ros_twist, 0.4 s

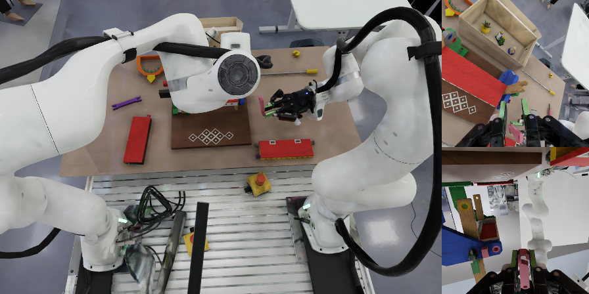R 307 -209 155, -30 95 2, -95 -30 -2, 21. L 331 -88 333, 65 -8 -75, 49 -72 50, 24. Camera -193 -21 939, 43 -2 -90, -7 -100 -1

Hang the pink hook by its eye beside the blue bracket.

right_twist: {linear: {x: 0.000, y: 0.000, z: 0.000}, angular: {x: 0.00, y: 0.00, z: 0.00}}
right_gripper: {position: 0.000}
left_twist: {linear: {x: -0.124, y: -0.033, z: 0.018}, angular: {x: 0.34, y: -0.26, z: -0.07}}
left_gripper: {position: 0.024}
